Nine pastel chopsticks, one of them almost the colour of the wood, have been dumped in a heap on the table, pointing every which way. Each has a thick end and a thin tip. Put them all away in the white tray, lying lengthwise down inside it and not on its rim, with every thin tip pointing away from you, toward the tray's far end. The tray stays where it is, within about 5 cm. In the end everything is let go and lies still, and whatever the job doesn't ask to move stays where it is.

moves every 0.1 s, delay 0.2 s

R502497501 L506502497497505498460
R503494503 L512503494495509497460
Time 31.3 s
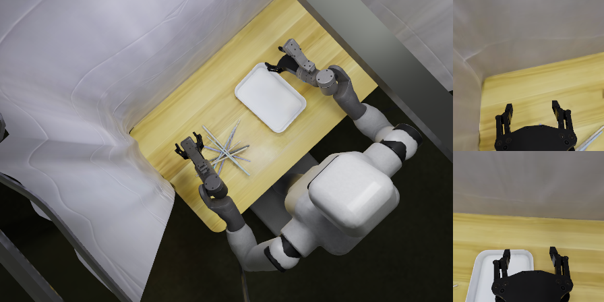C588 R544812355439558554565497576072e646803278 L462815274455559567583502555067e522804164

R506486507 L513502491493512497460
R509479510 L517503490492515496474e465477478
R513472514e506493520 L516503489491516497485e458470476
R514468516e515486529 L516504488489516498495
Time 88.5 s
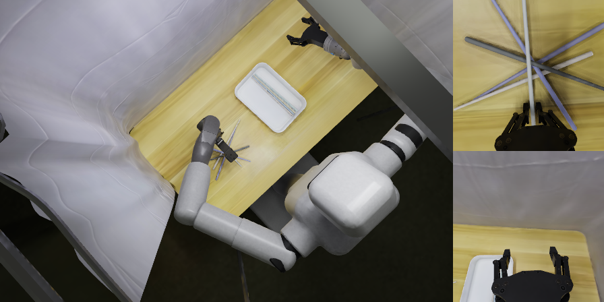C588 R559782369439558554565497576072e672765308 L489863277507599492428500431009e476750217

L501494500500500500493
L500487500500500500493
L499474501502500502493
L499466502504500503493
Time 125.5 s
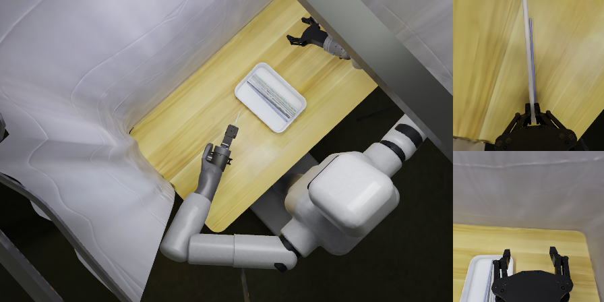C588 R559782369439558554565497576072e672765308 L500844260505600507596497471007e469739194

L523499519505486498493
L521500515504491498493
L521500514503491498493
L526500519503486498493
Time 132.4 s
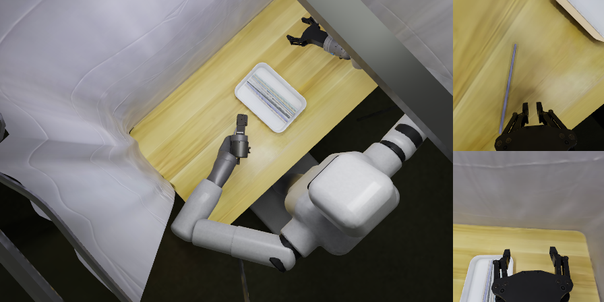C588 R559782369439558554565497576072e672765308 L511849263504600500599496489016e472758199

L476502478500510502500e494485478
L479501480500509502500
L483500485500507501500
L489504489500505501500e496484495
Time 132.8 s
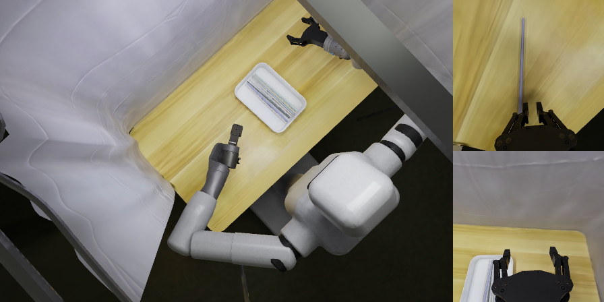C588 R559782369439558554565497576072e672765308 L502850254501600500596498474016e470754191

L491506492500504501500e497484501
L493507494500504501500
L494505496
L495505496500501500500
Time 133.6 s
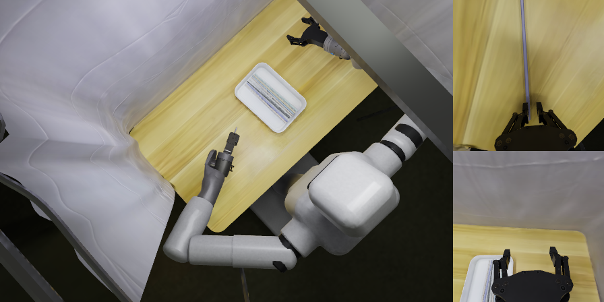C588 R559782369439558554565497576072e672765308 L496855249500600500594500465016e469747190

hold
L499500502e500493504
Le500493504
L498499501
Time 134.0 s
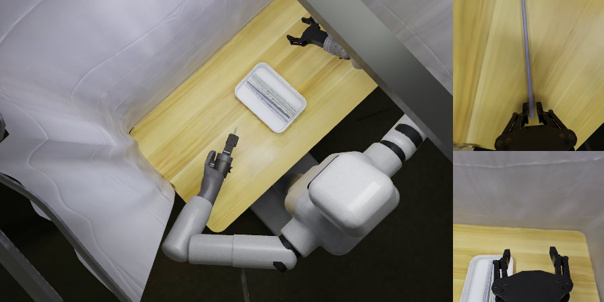C588 R559782369439558554565497576072e672765308 L496855248500600499593500464016e469744191

hold
hold
hold
hold
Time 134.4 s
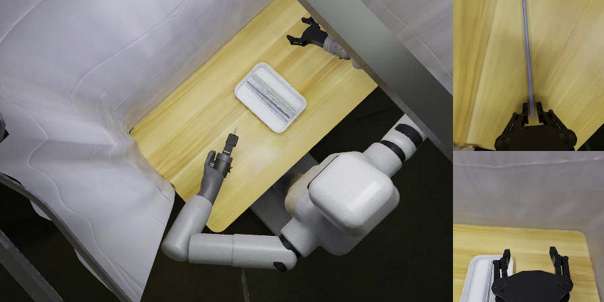C588 R559782369439558554565497576072e672765308 L495855248499600500593500464016e469743192

hold
hold
L500509501
L500519501
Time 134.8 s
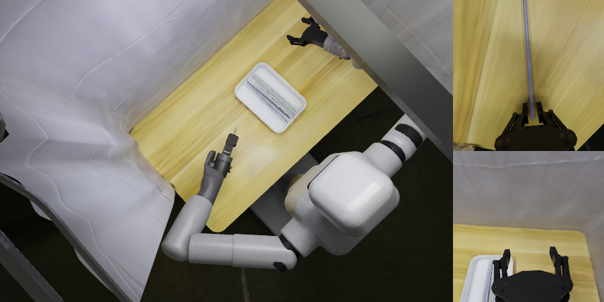C588 R559782369439558554565497576072e672765308 L495855248499600500593500464016e469744192

L500519498
L501514497
L500509499e501497509
L500507499e501496509
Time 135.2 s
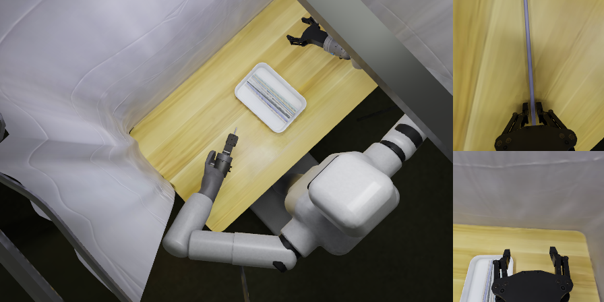C588 R559782369439558554565497576072e672765308 L495862249500600500593500464016e469745195

L498504499
L499504499
L499503500500500500493
L499503500500500500493
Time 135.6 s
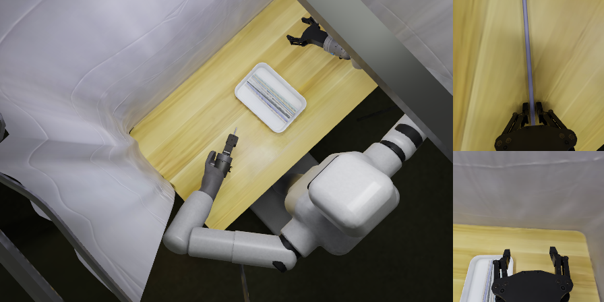C588 R559782369439558554565497576072e672765308 L495863249499600500593500464015e469745197

L500502499500500500486
L501502499500500500490
L501501499500500500493
L500501499500500500493
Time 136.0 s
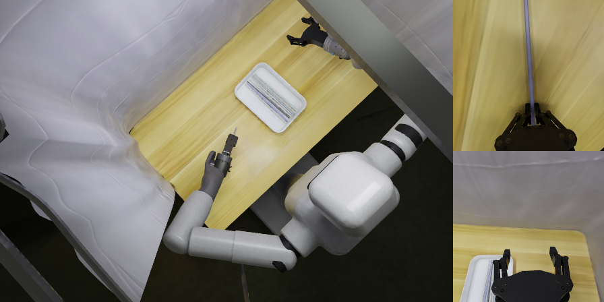C588 R559782369439558554565497576072e672765308 L495864249499600500593501464007e469745197

L500494499500500500493
L500487499
L500474500
L500465502
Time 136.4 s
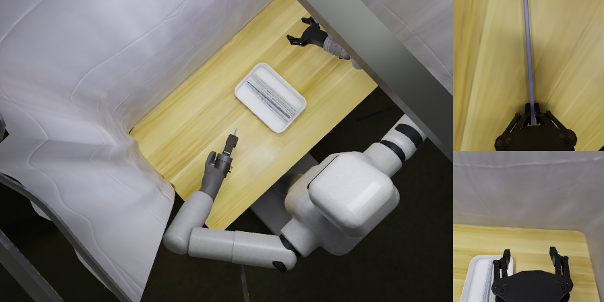C588 R559782369439558554565497576072e672765308 L495862248499600500593500464007e469744195

L499459503
L499457503
L499473503e500479495
L499490502e501487501
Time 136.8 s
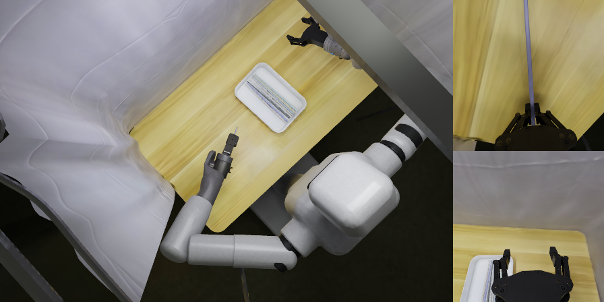C588 R559782369439558554565497576072e672765308 L495846248499600500593500464007e469737192

hold
hold
hold
hold
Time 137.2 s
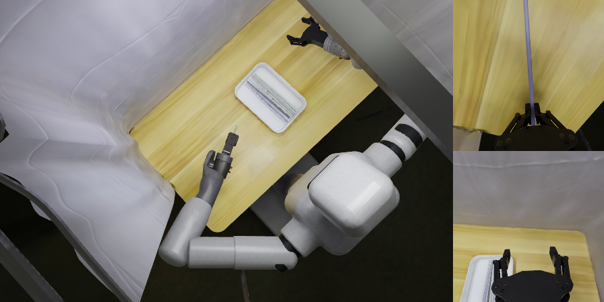C588 R559782369439558554565497576072e672765308 L495844248499600500593501464007e469734191

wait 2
L508500508502495498493
L516500516503491496493
L521500523505488496493
L523500526506486496493e501504515
L516500518504491498493e501500512
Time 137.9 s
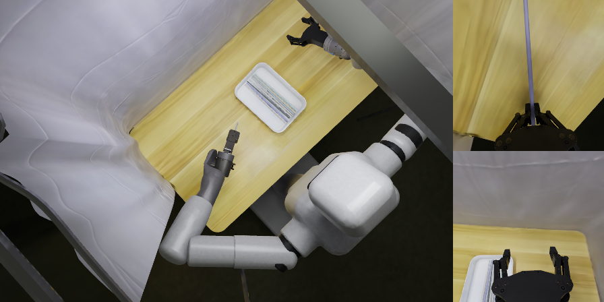C588 R559782369439558554565497576072e672765308 L501844254504600504597498475007e469735193

L514500517504491499493
L520500523506486497493
L518500518504490498493
L519500517502491498493
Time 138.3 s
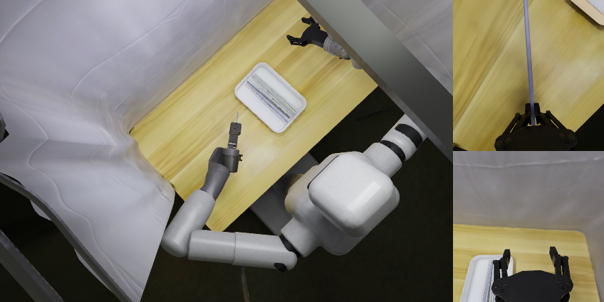C588 R559782369439558554565497576072e672765308 L510844263506599513600494494007e469737199

L523500523501487498493
L520500522500489498493
L520500522499489498493e506517520
L522500525499486498493e508523522
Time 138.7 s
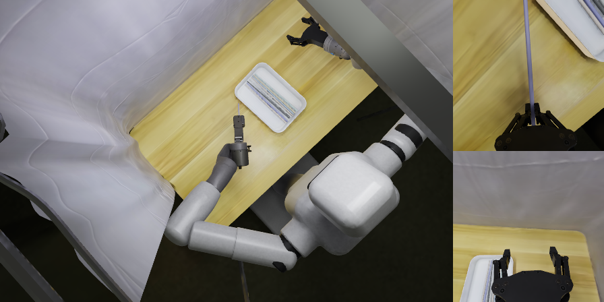C588 R559782369439558554565497576072e672765308 L518844271507599515599491510007e471742207

L523501523499488498493
L522500522499489498493
L523500525498487497493
L520500522499488497493e513543508
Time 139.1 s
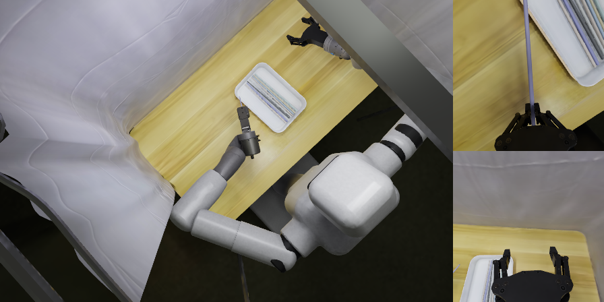C588 R559782369439558554565497576072e672765308 L527843280507599514595489528007e475751214

L524501521499487496493
L526501524498486497493
L526500522498488497493
L525501522498487496493
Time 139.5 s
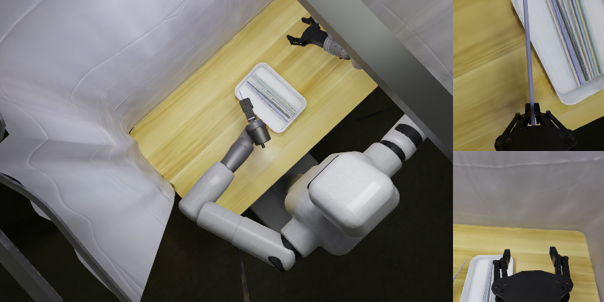C588 R559782369439558554565497576072e672765308 L536843289507599513588487545007e482764220

L524501524497486497493
L524501521498488497493
L523502521498488497493
L523504523497486498493
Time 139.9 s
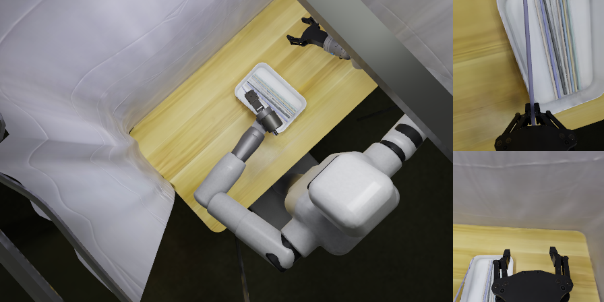C588 R559782369439558554565497576072e672765308 L544843297509599512579485559007e491772227

L522504521498488498493
L514515513499493498493
L505525506499496499493
L502528501498497500493
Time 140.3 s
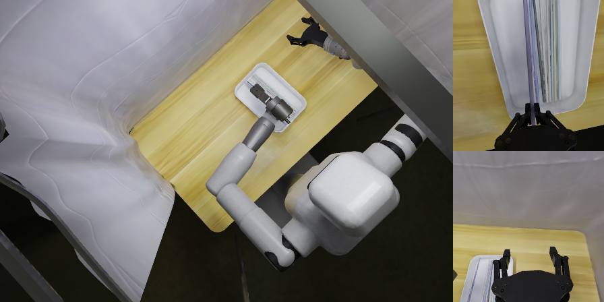C588 R559782369439558554565497576072e672765308 L552847306510599512569484571007e500776233

L503522501e515518496
L502514501e512517495
L504512498
L500511500
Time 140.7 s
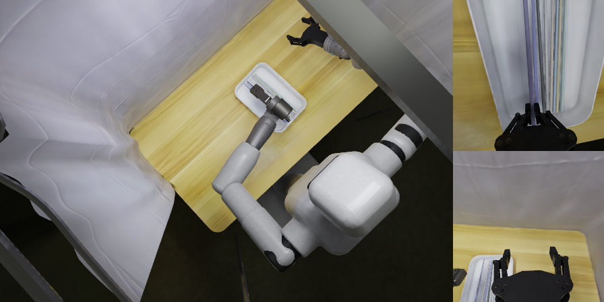C588 R559782369439558554565497576072e672765308 L553854306510599511567485572007e504780233

L499511499
L500510499
L500509499e505508496
L500509499e506509496
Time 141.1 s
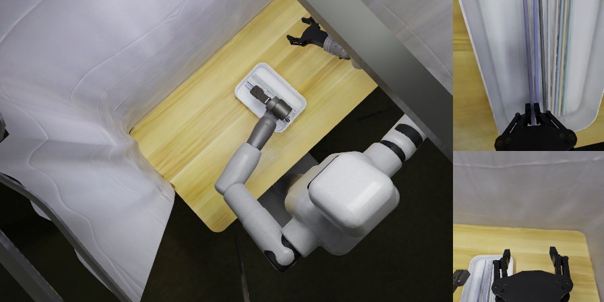C588 R559782369439558554565497576072e672765308 L553858307510599511567485573007e506782232

L501509498
L500506499
L499503500500499500514
L499502500500499500509
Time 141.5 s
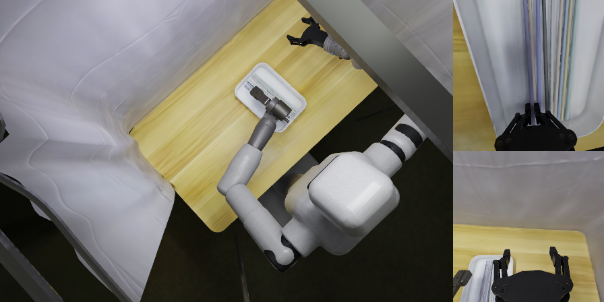C588 R559782369439558554565497576072e672765308 L553860306510599511567485573008e507784232

L500501499500500500507
hold
hold
hold
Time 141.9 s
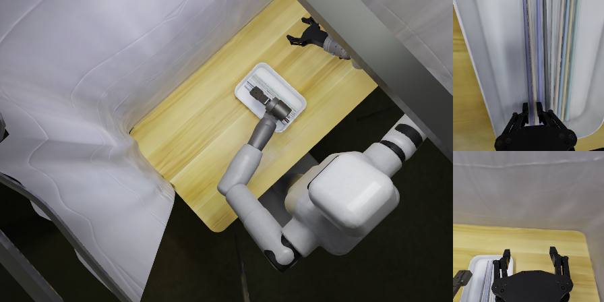C588 R559782369439558554565497576072e672765308 L553861306510599511567485573016e507784231

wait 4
L500485500500502500500
L500469500500505500500
L498457502501512500540
L496454500501517500540
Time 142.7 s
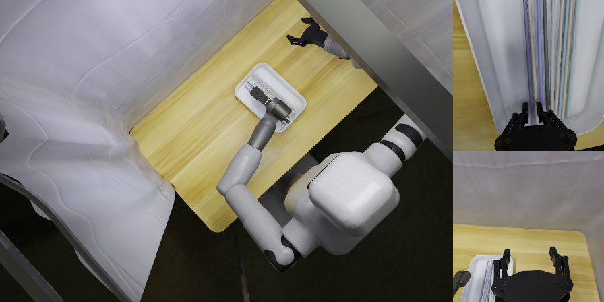C588 R559782369439558554565497576072e672765308 L554853305511599510571485569022e504781232

L489468497501519501540
L484482494501520502526
L485493489502520501514
L491495494501512500505
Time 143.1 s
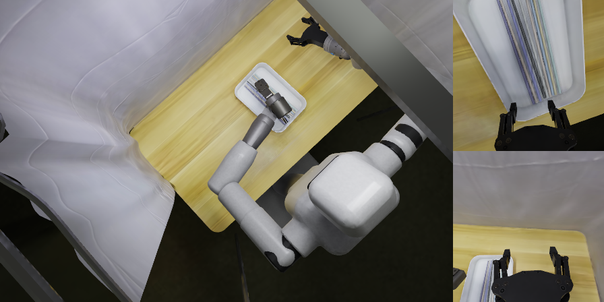C588 R559782369439558554565497576072e672765308 L551843303513599509586484549067e499775233

L497498499
hold
hold
hold
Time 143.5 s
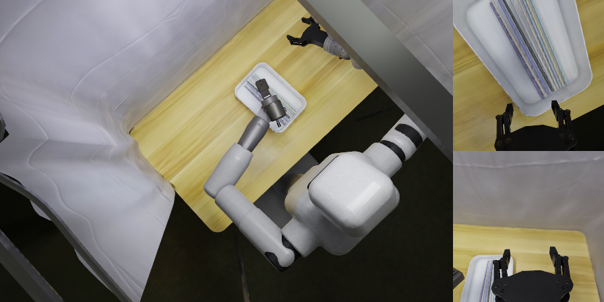C588 R559782369439558554565497576072e672765308 L549842302514599508590484540071e496774231

hold
hold
hold
hold
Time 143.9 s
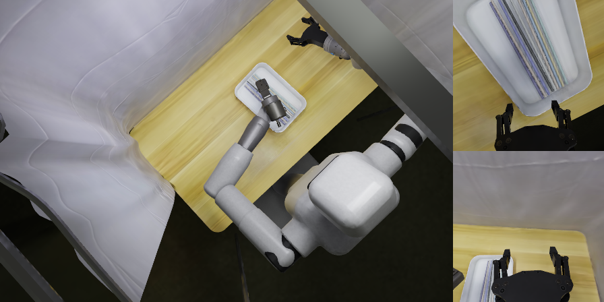C588 R559782369439558554565497576072e672765308 L549842302514599508590484540071e496774231

hold
hold
hold
hold
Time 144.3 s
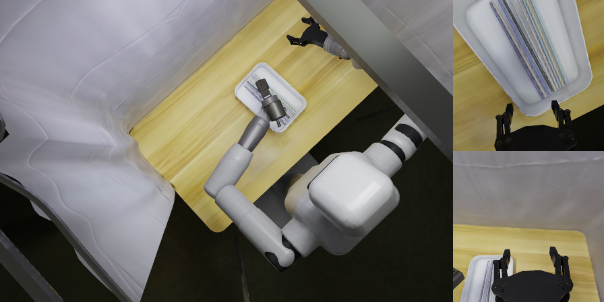C588 R559782369439558554565497576072e672765308 L549842302514599508590484540071e496774232

hold
hold
hold
hold
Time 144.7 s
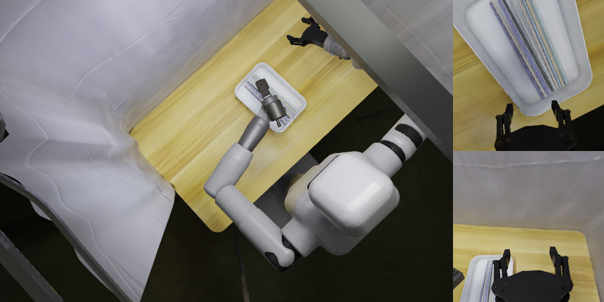C588 R559782369439558554565497576072e672765308 L549842302514599508590484540071e496774232

done
